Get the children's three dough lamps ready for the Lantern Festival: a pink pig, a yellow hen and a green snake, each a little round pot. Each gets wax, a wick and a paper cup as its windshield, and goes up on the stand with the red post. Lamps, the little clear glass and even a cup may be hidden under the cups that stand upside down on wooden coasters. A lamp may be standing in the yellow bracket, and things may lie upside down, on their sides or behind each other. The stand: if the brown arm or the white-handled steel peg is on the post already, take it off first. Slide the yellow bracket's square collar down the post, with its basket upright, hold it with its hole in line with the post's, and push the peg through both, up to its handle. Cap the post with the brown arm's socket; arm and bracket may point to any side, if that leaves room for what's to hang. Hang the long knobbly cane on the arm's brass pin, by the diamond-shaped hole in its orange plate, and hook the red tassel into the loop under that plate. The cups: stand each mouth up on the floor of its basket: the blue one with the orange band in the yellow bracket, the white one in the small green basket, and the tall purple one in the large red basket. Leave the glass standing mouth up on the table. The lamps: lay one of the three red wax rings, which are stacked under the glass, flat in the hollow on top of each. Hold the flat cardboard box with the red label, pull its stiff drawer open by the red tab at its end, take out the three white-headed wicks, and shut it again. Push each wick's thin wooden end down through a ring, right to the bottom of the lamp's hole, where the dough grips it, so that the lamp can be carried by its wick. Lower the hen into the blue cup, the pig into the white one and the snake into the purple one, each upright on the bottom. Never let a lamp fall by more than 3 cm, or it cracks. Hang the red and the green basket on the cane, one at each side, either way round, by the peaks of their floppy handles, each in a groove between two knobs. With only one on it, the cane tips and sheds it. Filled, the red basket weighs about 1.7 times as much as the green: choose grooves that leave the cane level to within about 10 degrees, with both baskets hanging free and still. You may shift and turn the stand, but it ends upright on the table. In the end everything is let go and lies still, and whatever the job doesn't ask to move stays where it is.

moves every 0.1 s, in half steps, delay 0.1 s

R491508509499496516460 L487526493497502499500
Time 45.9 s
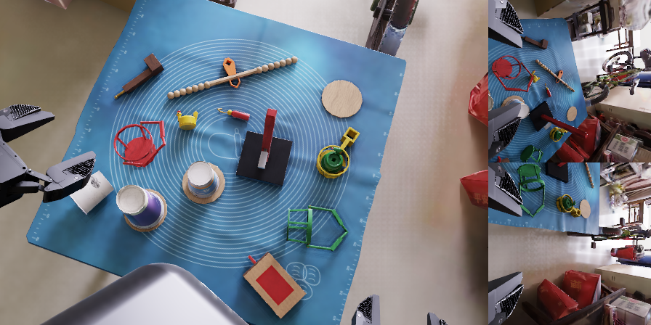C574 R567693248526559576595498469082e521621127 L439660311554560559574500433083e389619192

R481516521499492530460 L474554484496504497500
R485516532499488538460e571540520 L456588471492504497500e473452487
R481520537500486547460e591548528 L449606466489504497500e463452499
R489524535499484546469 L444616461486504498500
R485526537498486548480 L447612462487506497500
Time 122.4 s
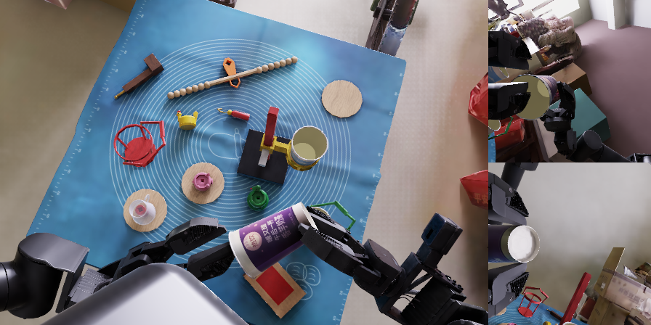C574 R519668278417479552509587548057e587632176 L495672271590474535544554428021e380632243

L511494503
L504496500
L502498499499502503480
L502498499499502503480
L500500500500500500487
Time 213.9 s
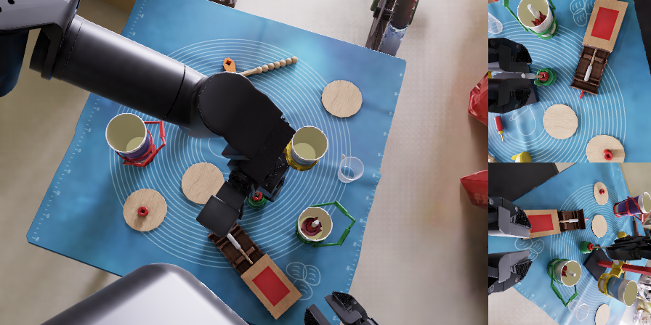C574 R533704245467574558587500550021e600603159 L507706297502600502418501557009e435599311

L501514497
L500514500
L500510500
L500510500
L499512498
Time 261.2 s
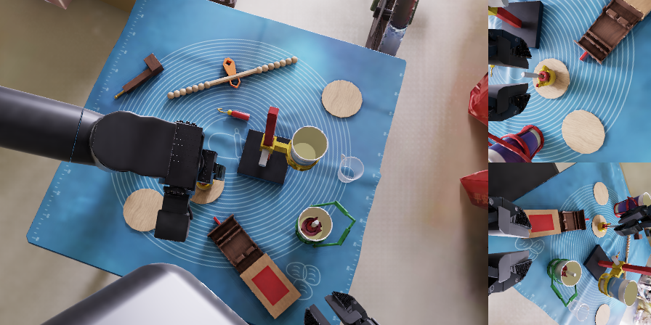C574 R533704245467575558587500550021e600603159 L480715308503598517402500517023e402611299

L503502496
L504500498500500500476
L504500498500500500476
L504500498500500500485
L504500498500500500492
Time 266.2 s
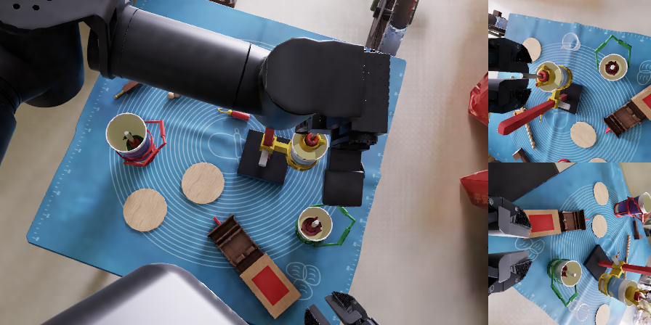C574 R533704245467575558587500550021e600603159 L532678316497598521400495506009e450599309

L494556496
L494548496
L495538498
L496534497
L498520496
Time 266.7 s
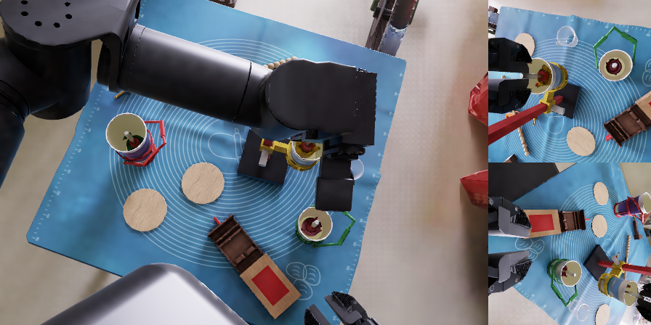C574 R533704245467575558587500550021e600603159 L532689317497598521400495506009e451603307

L498508496
hold
hold
L497508499
L497512499
L497514499
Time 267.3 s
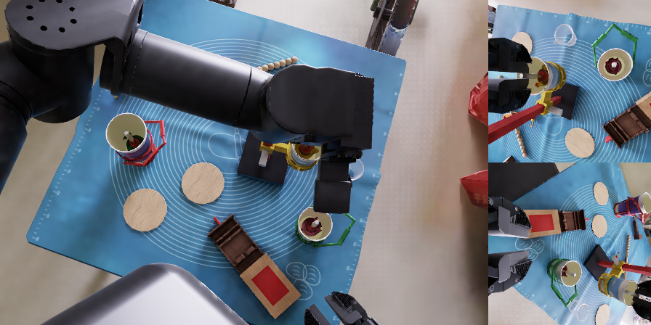C574 R533704245467575558587500550021e600603159 L531691316496598521400495506009e451604307

L497514499
L498508496
L499504498
L499502498500498500514
L499502498500498500506
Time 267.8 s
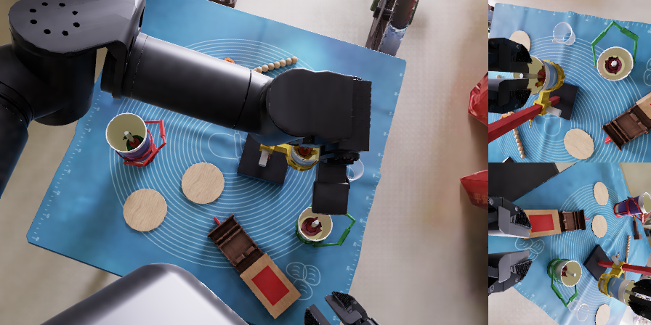C574 R533704245467575558587500550021e600603159 L531693316496598521400495506009e451605307

hold
hold
hold
hold
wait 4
R487518497496496497540 L500470500
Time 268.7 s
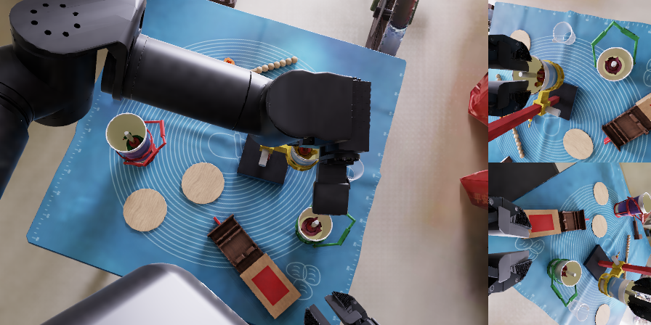C574 R533704245467575558587500550021e600604159 L531693316496598521400495505015e451605307

R476536497492490493540 L502442499
R461554498486486491540 L495444487495494496500
R455566500484484490535 L484460470490486494500
R457562500486486491523 L462484434478478493500
R466552499488488490513 L451498408471470488500
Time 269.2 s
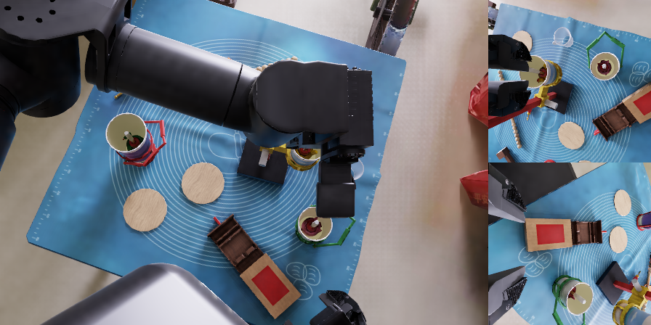C574 R525718244467583545580499560077e594618163 L528683308498599513400499496015e444604308

R474540498490490494505 L439518412469470487500
R479528504494492496500 L438526426469470489500
R492516502496496497500 L430546451470470490512
R496502502 L425562464469470489512
L412582482469468489509
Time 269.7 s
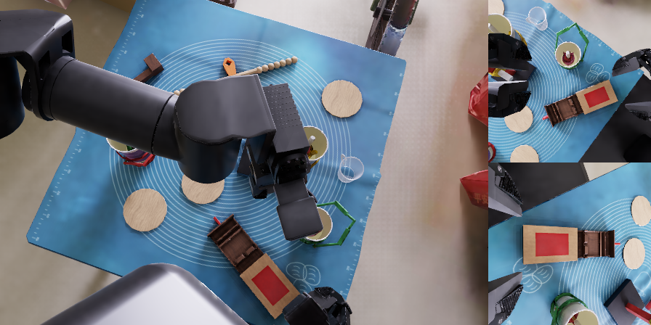C574 R521725243468587538577500564083e590626168 L514690292508599489404505472020e425612305

L409592488469468489500
L405596495469468491500
L406596496469468491500
L419582499474470493500e436512454
L428572499479474495500e453514461
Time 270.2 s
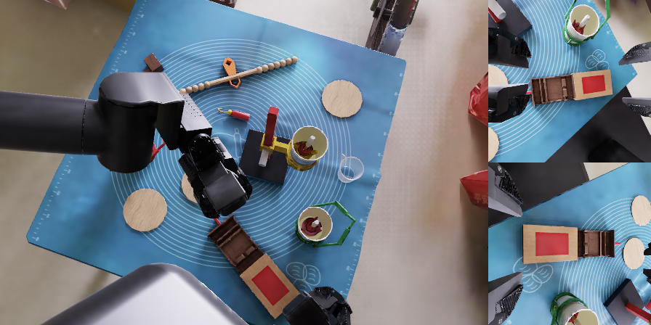C574 R521725243468587538577500564083e590626168 L492712289525591467416503446026e401617294

L452550498484482495500
L460538500488488499500
L481518503495494498500
L491506505
L498500505
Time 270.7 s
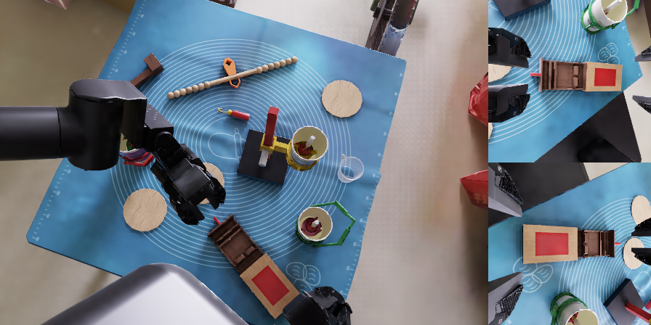C574 R521725243468587538577500564083e590626168 L483722288532586461423499437026e395619289

L498500505
L498500505
L498500505
hold
hold
hold
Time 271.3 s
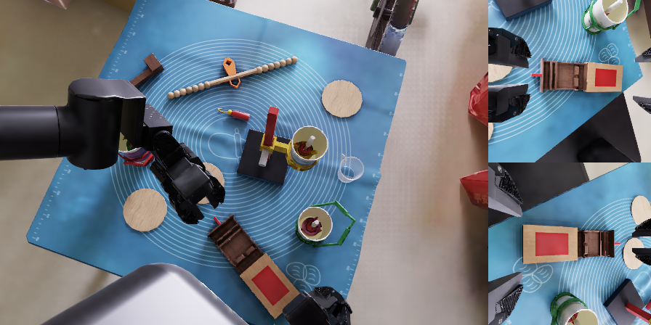C574 R521725243468587538577500564083e590627168 L483722289532586461423499436026e396620289

hold
R490524512 L510522493
R481546521 L519542484
R481546521 L519544475497500499500
R489538514 L513536478
R493528513 L509528486
R494522510 L509520486
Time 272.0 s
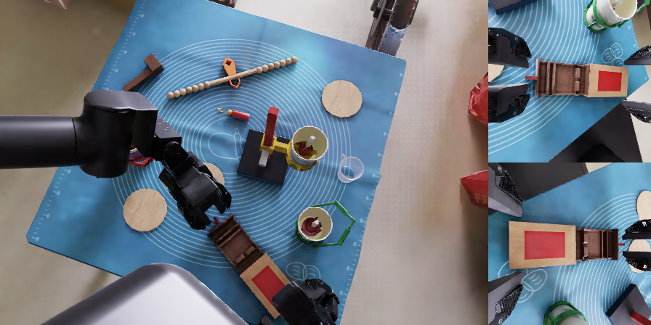C574 R517734247468587538577500564083e585633171 L486731286533586461424500435026e400624288

R496512506 L503512489
R499506503 L503506492
R501502502502500499460 L502502495500500500474
R499500503502500499460 L502500495500500500474
R499500503500500500460 L502500495500502500483
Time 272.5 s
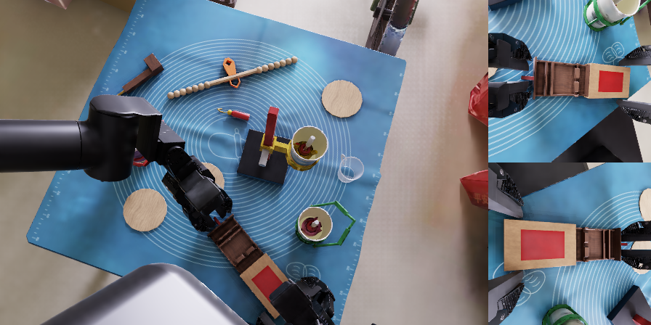C574 R517735248468587538577500564070e584634172 L487732285533586461424500435006e401625288

R500500500500500500460 L500502496500502500495
R500500500500500500460 L500502496500500500495
R500502500500500500460 L500500496500500500495
hold
hold
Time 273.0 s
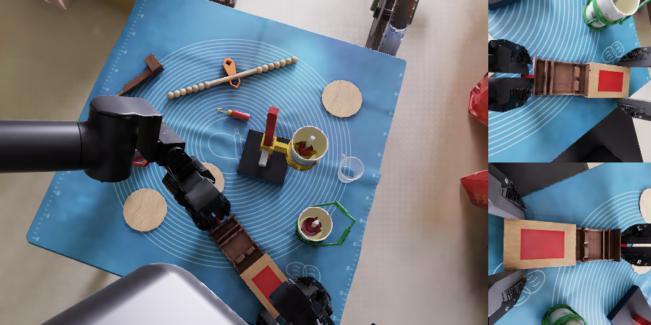C574 R517735248468587538576500564070e584634172 L487732285533586461424500435006e401625288

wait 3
R503500501 L519500479
R505500502 L536500461
R508500503 L550500448
R510500502 L552502449
R510500502 L553502450
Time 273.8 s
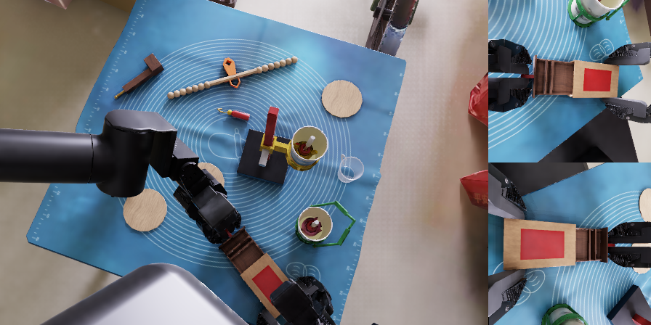C574 R517735248468587538576500565070e584634172 L494732277533586461424499435006e404628287

R509500500 L551500451
R509500500 L543502460
R507502501 L535502468e520524483
R504502500 L520502485e512516487
R504500500 L506504499
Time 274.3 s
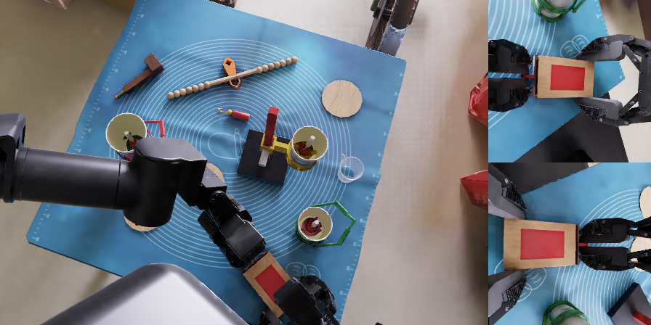C574 R518735249468587538576500565070e585633172 L504732266533586460423499436006e410633285

L502504504
L503504505
L503504505
L500504504
L500504504
L500504504
L504504503
L506502499
L509502495
L507504496
L508504494
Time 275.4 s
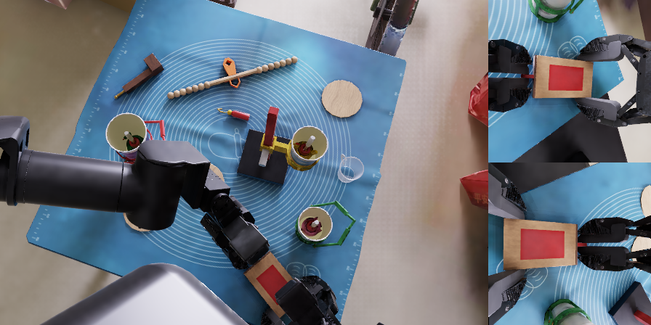C574 R519735249468587538576500564070e585633172 L505732266533586461424499435006e410634284

L511502490
L500500500
R496500500 L500500500
R494500501
R494500501
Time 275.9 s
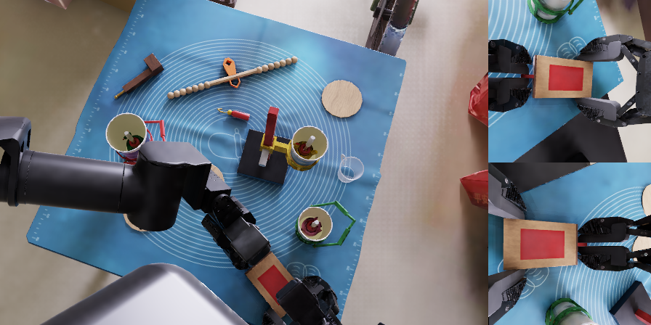C574 R520736249469587538577499564070e585633172 L506732266533586461424500435006e410634284

R494500501
R494498501501500502514 L500500500500500500514
R494498501501500502513 L500500500500500500513
R496500500500500500511 L500500500500500500510
R496500497500500500507
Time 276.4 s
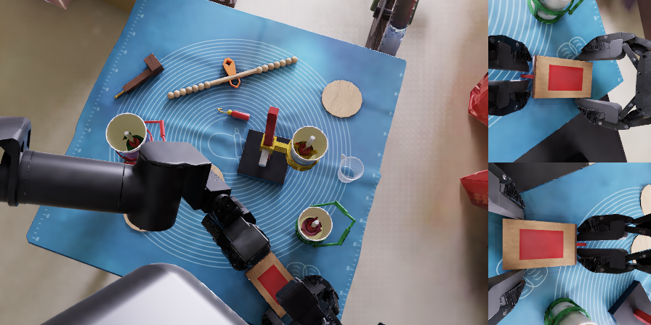C574 R519735249468587538577500564077e585633172 L506732266533586461424500435015e410634284

R496500500
R496500500
R496500497
R496500497
R496500497
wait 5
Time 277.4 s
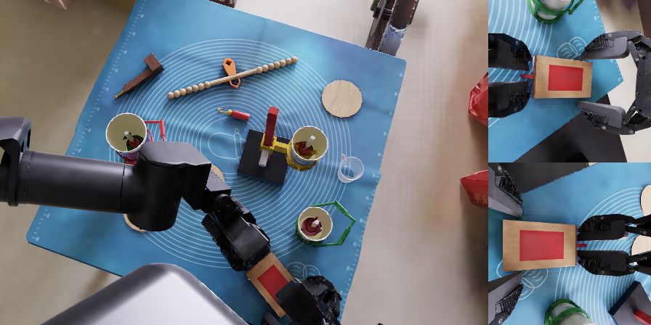C574 R519735248468587538577500564082e586631171 L506732266533586461424500435017e409633284

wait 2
R509474491 L491470509
R520448478 L483440520
R531436486509504504500 L477432548502490499500
R530432498518508509500 L473436566502480499500
R535426511529516517500 L459440586502466499500
R538420526539520523500 L452440603502458499500
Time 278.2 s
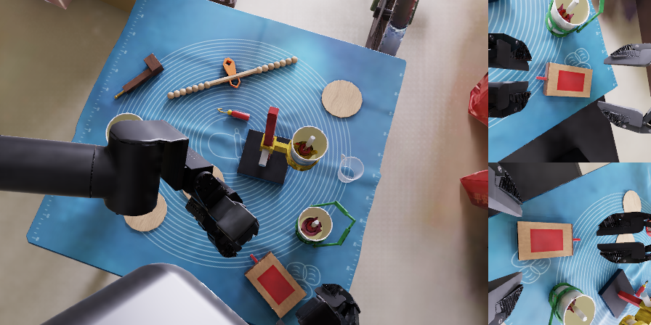C574 R524721247465580548579498561082e592622164 L500718275537586464431499428017e400626286

R546422524541520524460 L443444608502454499519
R548424523543520523460 L446442609501454497519e435454482
R549428522541522524460 L444442605500454500514e443454482
R547430521541522524463 L445440607502454499505
R543442518534518518480 L445440607502456499500
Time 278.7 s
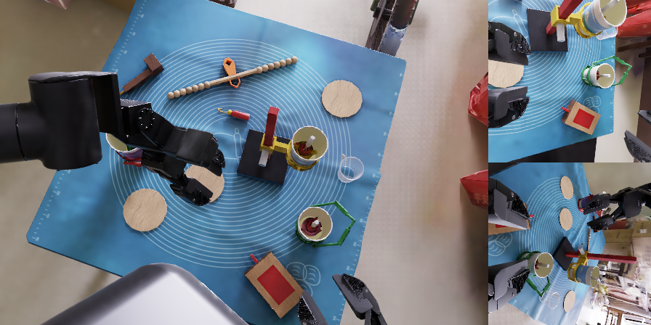C574 R534698255463544581590497543044e596610156 L486703301549585482466499406035e385614283

R536452518529514517491 L441442609502454499500
R528462515522512511500e478522484 L445444607502454499500
R521476510515510508500e479518486 L444446605502456499500
R512488505509504504500 L444468596502460499500
R506500504 L442488588500464500500
